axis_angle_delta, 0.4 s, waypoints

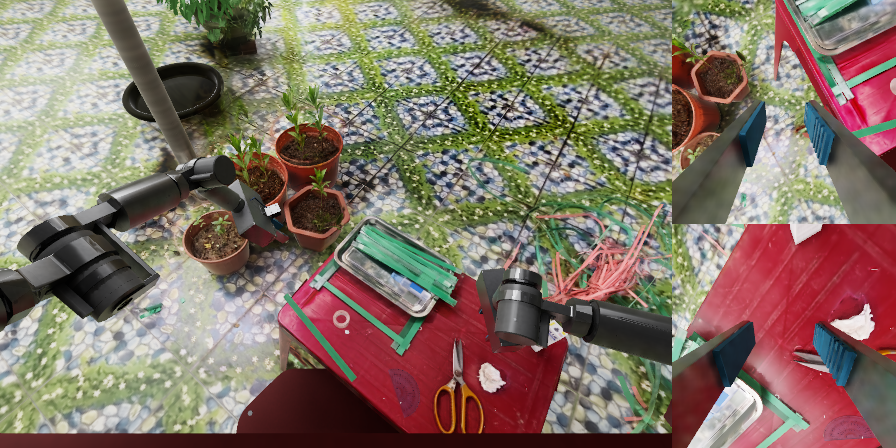R 307 -350 88, 11 -23 -97, -99 -2 -11, 53. L 543 145 120, 19 -42 -89, -91 -41 0, 35. Base. Camera 60 -1 815, 59 0 -81, 0 -100 0

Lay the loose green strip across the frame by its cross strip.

right position: -1.6 14.7 -3.8; rotation: 0.35 -0.02 -0.94 23.3; gripper: 5.4
left gripper: 3.5
base: 0.0 0.0 0.0
